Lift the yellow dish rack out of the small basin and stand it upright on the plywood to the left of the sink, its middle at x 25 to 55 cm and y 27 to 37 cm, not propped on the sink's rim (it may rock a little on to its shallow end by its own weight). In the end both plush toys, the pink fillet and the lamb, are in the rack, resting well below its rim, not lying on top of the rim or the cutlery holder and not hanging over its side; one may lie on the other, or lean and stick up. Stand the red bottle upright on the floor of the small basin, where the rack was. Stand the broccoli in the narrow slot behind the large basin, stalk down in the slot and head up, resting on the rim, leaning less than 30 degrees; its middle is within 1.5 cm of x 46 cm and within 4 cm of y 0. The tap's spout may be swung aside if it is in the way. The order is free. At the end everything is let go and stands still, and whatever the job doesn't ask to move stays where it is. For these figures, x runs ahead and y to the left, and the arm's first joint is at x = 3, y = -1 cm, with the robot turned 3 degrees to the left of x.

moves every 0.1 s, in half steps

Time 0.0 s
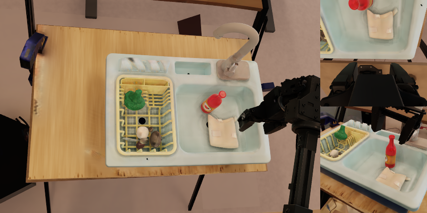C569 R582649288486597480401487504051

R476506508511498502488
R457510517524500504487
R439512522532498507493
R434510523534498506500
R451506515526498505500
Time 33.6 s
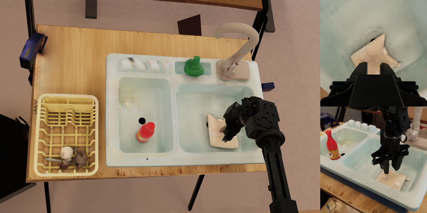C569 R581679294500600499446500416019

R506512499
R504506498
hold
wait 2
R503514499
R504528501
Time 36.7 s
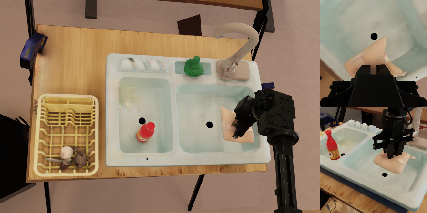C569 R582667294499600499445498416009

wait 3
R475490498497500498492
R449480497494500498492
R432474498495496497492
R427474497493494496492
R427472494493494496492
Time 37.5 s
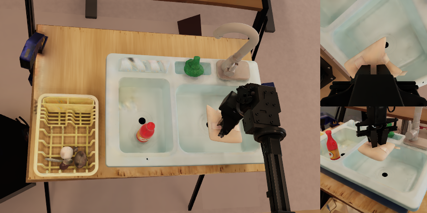C569 R570662292501600492445494416009

R426478496493494496492
R423484497493492496492
R424488495492492497492
R425492493492494497492
R424496495491494496492
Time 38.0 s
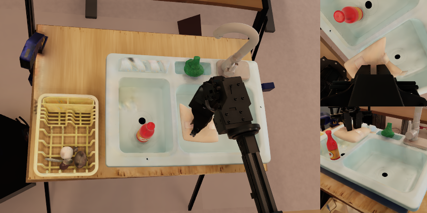C569 R553655291504599488448492415009

R421498495489494495492
R420502494489494495492
R420508494491494496492
R420510494489494495492
R446508495491496496492
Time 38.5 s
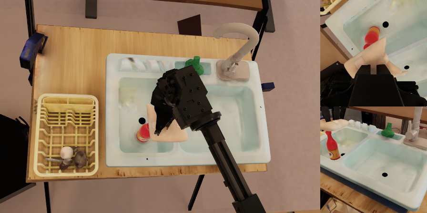C569 R536654290509598482451489414009

R444512494492496497492
R432512493491498496492
R421512493488494497492
R419520492488494497492
R422526491489496495492
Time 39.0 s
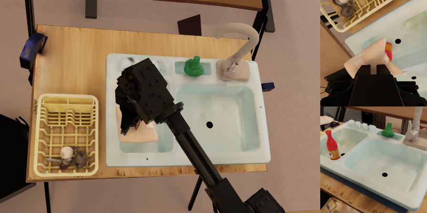C569 R520655289510597477452484414009

R423528489487496494492
R423534489487496494492
R423542489489496495492
R427544490489496495492
R430546489488496492492
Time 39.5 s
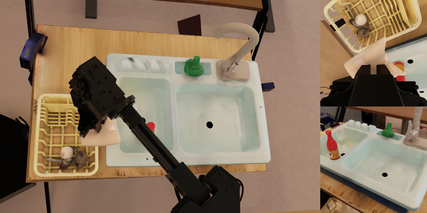C569 R504660288513595471454480414009

R430550489488496492492
R428554488487496494492
R442566490490496493492
R455578492492498494492
R465576491493500496492
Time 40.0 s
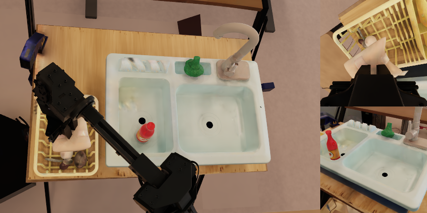C569 R489672286518591463455475414009

R477552494
R488546497
R494546498
R498544496
R498538496
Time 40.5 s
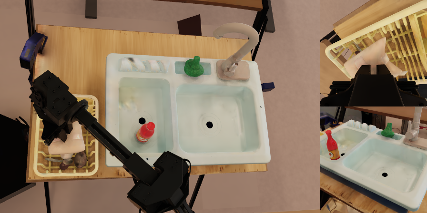C569 R487680286518591464455475414009

R499534497
R499528497
R500526500
R501526503
R502528504
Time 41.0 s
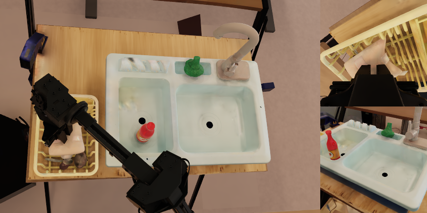C569 R487684286518591464454475415009

R502528501
R502524501
R500518500498498499514
R498516499498498499512
R498514499500500500509
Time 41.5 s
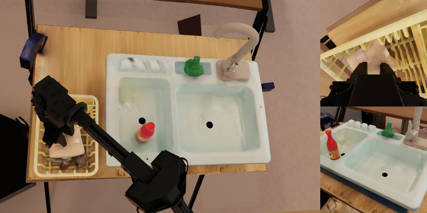C569 R487686286518591463455474415019

R499514497
R498510499
R498512499
R498508499
R501508498
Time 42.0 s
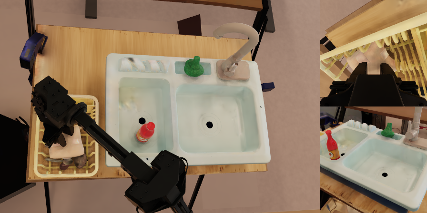C569 R487687286518591463455474415020

R500504500
hold
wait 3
R499466502504500505500
R499432504509500508500
R502418508519504515500
